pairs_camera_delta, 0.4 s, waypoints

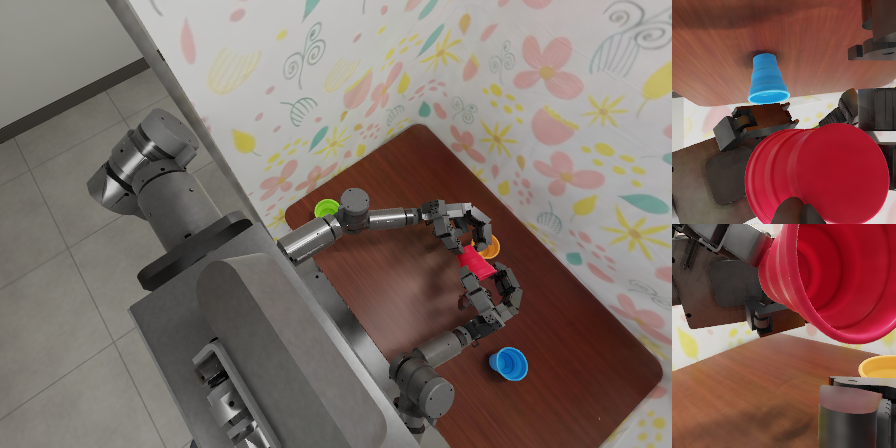R 329 120 764, -21 -91 36, -70 -12 -71, 95, tips -59 -42 149, -89 -149 147, -65 -169 144, -5 -90 64. L 318 65 784, 23 91 -34, 87 -4 49, 33, tips -57 86 125, -63 132 123, -34 142 123, -11 105 32. Camera 968, 0 -34 -94

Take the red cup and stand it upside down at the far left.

R: position x=+28 y=+67 z=-7 rotation rx=-20.3 ry=+4.8 rz=+0.3 grip=+7 thumb thumb_x=+0 thumb_y=+1 thumb_z=+0 index index_x=-1 index_y=-2 index_z=+0 middle middle_x=-1 middle_y=-2 middle_z=+0 ring ring_x=+0 ring_y=+0 ring_z=+0 | L: position x=-33 y=-37 z=+30 rotation rx=+20.4 ry=-3.1 rz=+2.1 grip=-1 thumb thumb_x=+0 thumb_y=+0 thumb_z=+0 index index_x=+0 index_y=+0 index_z=+0 ring ring_x=+0 ring_y=+0 ring_z=+0
